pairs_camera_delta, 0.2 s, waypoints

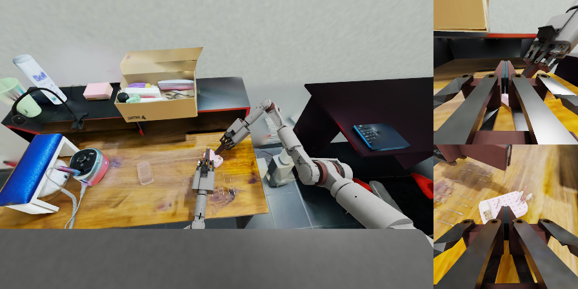R 4 37 869, -64 66 40, -44 -74 51, 0. L -41 36 808, 8 -79 61, 100 6 -4, 1. Base. Head 0 55. Camera 774, 1 -58 -82

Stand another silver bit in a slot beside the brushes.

R: position x=+1 y=+3 z=+1 rotation rx=+0.1 ry=+0.3 rz=-0.2 | L: position x=+7 y=+1 z=+3 rotation rx=+0.5 ry=+0.3 rz=+0.2 grip=-1 | base forward=+0 left=+0 turn_left=+0.0 | head pan=+0.0 tilt=-0.1
